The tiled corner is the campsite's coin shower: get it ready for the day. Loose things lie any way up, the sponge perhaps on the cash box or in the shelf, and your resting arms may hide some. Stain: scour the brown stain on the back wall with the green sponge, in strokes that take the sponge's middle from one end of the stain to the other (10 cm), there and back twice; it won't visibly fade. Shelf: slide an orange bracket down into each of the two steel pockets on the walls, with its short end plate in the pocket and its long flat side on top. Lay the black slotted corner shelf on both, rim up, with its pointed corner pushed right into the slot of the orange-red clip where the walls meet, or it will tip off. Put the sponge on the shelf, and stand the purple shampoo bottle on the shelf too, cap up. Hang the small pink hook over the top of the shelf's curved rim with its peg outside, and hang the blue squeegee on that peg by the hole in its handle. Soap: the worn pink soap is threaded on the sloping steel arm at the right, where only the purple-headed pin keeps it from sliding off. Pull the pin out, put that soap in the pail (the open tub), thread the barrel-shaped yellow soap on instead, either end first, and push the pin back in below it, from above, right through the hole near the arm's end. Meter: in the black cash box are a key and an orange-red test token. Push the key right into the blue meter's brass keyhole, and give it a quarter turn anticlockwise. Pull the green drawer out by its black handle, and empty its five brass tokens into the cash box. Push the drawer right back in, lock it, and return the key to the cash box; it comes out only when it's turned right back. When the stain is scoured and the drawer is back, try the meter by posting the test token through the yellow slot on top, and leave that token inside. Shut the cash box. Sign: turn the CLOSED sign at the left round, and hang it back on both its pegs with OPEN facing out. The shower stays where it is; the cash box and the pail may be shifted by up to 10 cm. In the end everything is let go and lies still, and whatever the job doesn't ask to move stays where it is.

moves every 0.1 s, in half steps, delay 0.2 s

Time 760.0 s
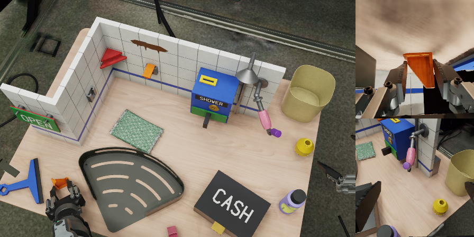C564 R580686319448550569580499560101e633657177 L422744316463559572412503452038e391654209

L496500498
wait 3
L507480475500504500500
L517460454500510500500
L506458451500532500493e471394457
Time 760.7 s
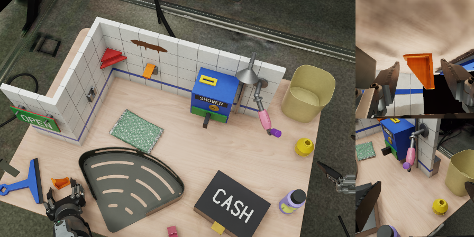C564 R580686319448550569580499560101e633657177 L421744315463559572412503452051e391652207

L487464461504552502493e457346475
L461474462503556508495
L464482468501558508500
L467490478501560506500
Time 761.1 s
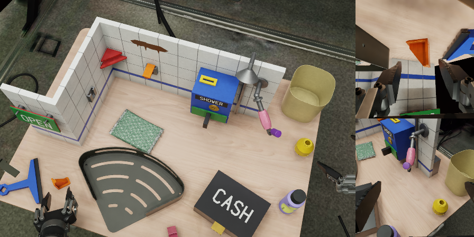C564 R580686319448550569580499560101e633657177 L423735308485557581403505478046e385631204

L468498482501558506500e497428506
L469504492503558506500e502464496
L466506502505556505500
L469508510505556505500
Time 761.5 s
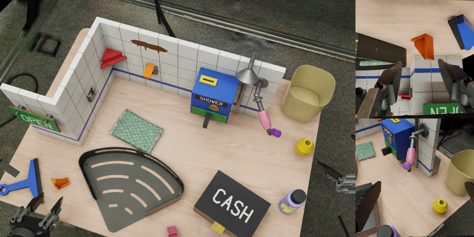C564 R580686319448550569580499560101e633657177 L421733304522555581403504524045e380610211

L473512511504558504500e489516542
L470514516504558504500e489534546
L463512526506556503500
L462512535506556501500
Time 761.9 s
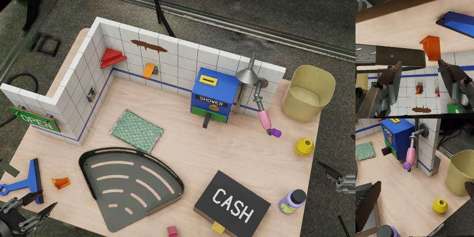C564 R580686319448550569580499560101e633657177 L419734304555552565423502563045e378611218

L458518535506556499500e505614530
L464510532506528499500e510586501
L478502533506502501500
L496502504
